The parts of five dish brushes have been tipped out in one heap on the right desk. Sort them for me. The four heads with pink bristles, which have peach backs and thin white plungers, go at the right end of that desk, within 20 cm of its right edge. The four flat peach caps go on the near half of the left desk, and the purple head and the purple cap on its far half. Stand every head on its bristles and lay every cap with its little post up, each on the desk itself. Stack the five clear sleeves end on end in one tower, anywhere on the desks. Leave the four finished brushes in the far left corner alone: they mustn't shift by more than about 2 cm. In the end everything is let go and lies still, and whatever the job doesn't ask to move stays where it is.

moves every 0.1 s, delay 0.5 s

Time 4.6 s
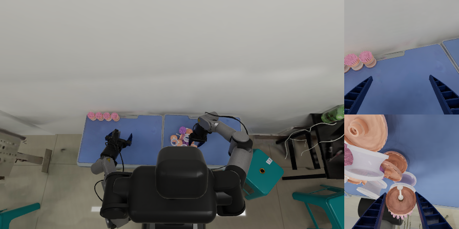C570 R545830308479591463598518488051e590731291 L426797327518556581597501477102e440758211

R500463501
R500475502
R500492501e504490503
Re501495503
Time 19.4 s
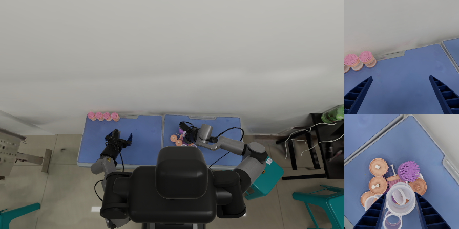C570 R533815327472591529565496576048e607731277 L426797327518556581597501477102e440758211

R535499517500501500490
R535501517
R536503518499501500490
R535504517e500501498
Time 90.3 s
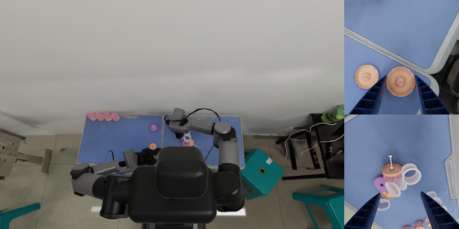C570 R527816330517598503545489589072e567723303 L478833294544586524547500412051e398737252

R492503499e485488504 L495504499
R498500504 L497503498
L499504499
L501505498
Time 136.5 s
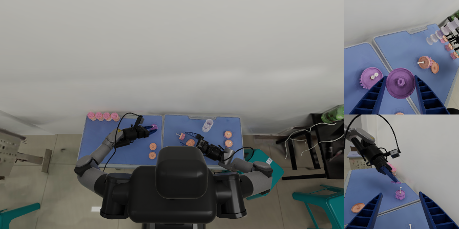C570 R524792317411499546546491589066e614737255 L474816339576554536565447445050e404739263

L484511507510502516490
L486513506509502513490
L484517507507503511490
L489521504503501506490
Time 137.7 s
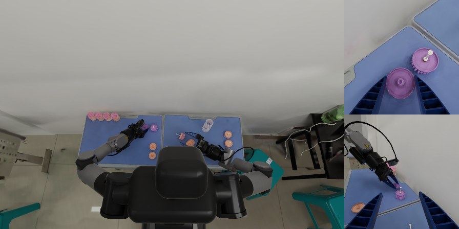C570 R524792317411499546546491589066e614737255 L456834348546571553575501433050e404738267

L500506499
L500506499
L500506499
L500504500
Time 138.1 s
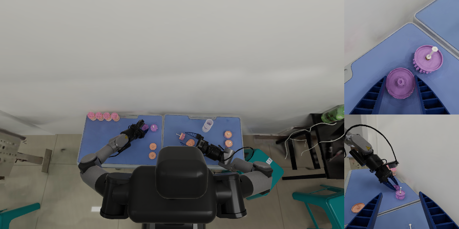C570 R524792317411499546546491589066e614737255 L456837348546571553575501434050e407742265

L500502500499500500517
L500501500499500500517
L500501500500500500514
hold
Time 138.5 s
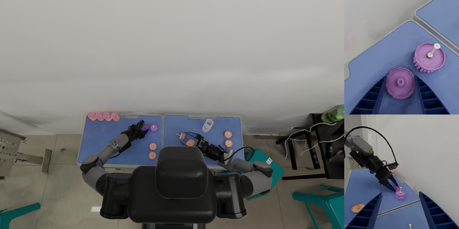C570 R524792317411499546546491589066e614737255 L456839348546571553575501434050e409744264

hold
hold
hold
hold
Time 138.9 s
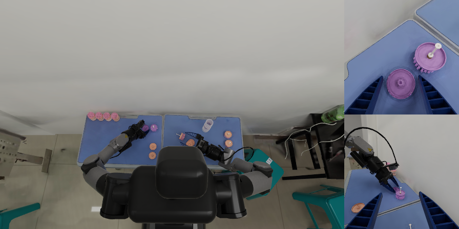C570 R524792317411499546546491589066e614737255 L456840348546571553575500434064e410745264

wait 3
R515501499497502497500 L500485498500500500507
R530501499493505495500 L500470495500500500507
R524501500495504496500 L499477497
R522500500496503496500 L508482494500503502500
R530500500493505495500 L521480492500503498500
R523500500495504496500 L509481494501502502500
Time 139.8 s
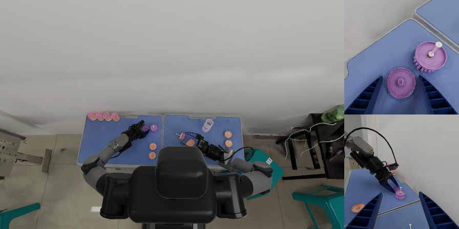C570 R525792316411500546546492588066e615736254 L456839348546571553576500435066e409743265

R521500499496503496500 L505481493e503463528
R529500500494505495500 L513485492500504503500
R538501501492506493500 L523490490501509502500
R536501499492505493500 L524495488501510502500
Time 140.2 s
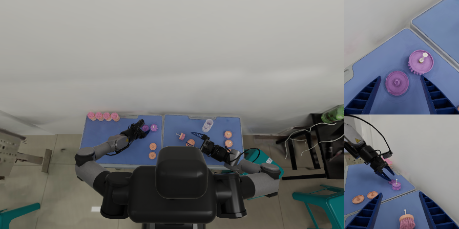C570 R536792317414510551551496586066e621729251 L458830346547570553576499434071e403730273

R536500500492505494500 L527496487501510502500
R536500500492506494500 L531498486501511502500e509500508
R536500500493506493500 L533499485501511502500e510503508
R521500499496503496500 L534499485501510502500
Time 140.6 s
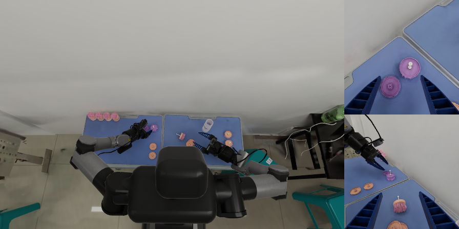C570 R547793317419520555556499583066e626720249 L464823343548571552573501431071e404718283

R507500500 L534498485502510502500
L534499485501511502500e516501512
L520500490500507501500e507504503
L521498491501505501500
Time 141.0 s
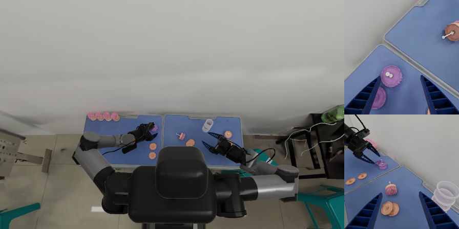C570 R562793317426534558563503578066e630709248 L475822338552572545561505421071e408717288

L526500487501508502500
L535499483501511502500e521502511
L519500491501506502500e509504504
L521499491500506501500
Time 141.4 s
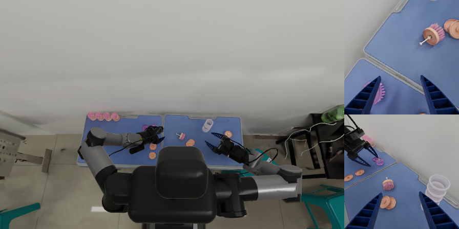C570 R565793317428537559564503577066e630705247 L489822333556573538549508413071e414717293

L527500488501508501500
L534499485502511502500
L518500491501506502500
L519500493501507502500e512502503
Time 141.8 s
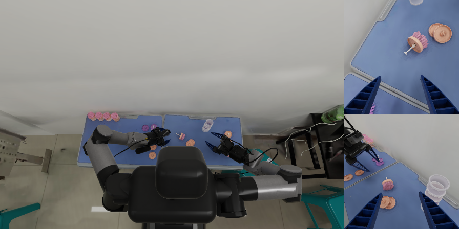C570 R566793317428537559564503577066e630705247 L499822328558574533538511408071e420717297

L525501488501509503500e518503505
L534499485501510501500
L530501487502513502500
L525504489502514504500
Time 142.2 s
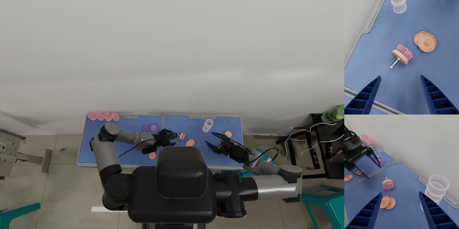C570 R566793317428537559564503577066e630705247 L510822323560575527528512405071e428718300

L516502494502510503500
L510506496501503501500
L507512497
L508512495
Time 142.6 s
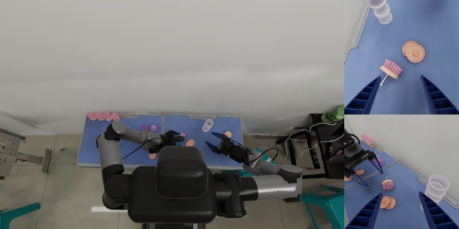C570 R566793317428537559564503577066e630705247 L521822318561577520514514402071e436718303

L507509497e500514495
L505507498e498514494
L504506498
L503505499
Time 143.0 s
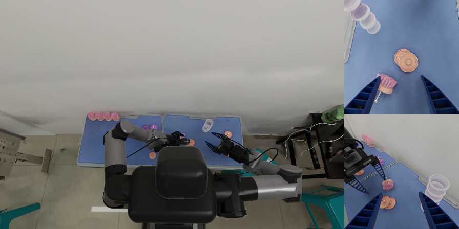C570 R566793317428537559564503577066e630705247 L528825316561578515503516401071e444718304

L503504499
L503504499
L503504499
L503504499e497509495
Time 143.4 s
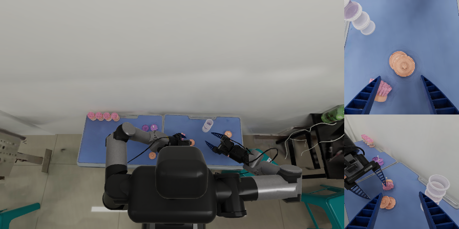C570 R566793317428537559564503577066e630705247 L531828314561578514503516401071e445723303

L502502500e495508496
hold
L498500503
L498500502
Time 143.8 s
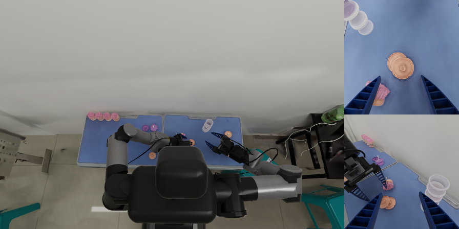C570 R566793317428537559564503577066e630705247 L532830314560578514503516401071e446725302

L498500502
L499500502
hold
hold
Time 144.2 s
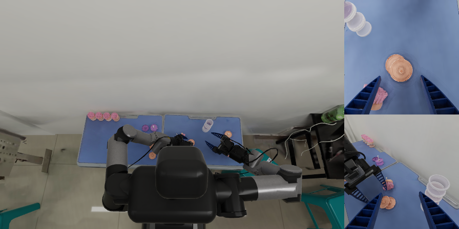C570 R566793317428537559564503577066e630705247 L534831313561578514503516401071e445728300

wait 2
L502506501503500496500
L504512500506500492500
L507518498503499495500
L512519500
L514512502
L508509500
L504504500500500500460
L502501499500500500460
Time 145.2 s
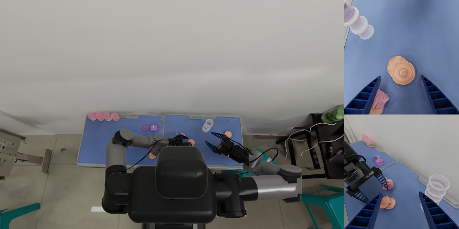C570 R566793317428537559564503577066e630705247 L535834314565574518504521402071e443735296

L501500499500500500460
L500500499500500500460
L500500499500500500460
L500500499500500500460
